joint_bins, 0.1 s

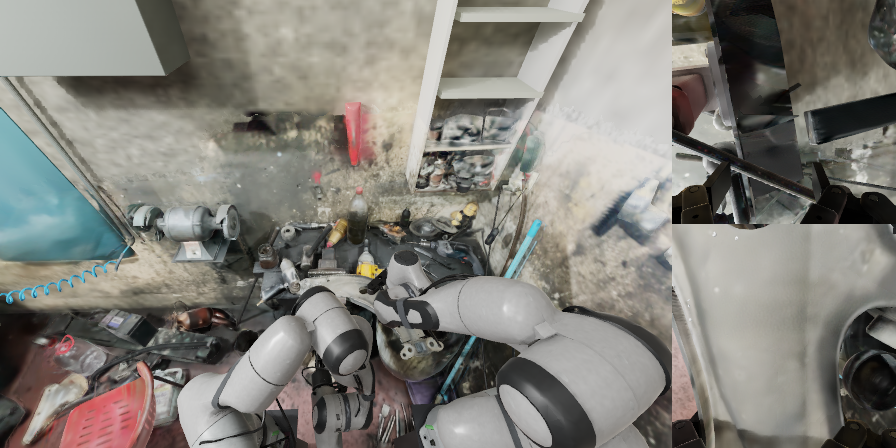R joints 11 -11 10 -159 4 144 -23, 337 -172 125, -7 -2 -100, 65 -76 -3, 85. L joints -50 56 -19 -147 108 81 -98, 296 120 -43, 96 15 -23, -25 11 -96, 70. Camera -57 32 1088, 67 0 -74, -3 -100 -2

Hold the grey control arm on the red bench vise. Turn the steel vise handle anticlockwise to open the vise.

128 128 128 128 128 128 128 237 126 128 129 128 127 129 160 201
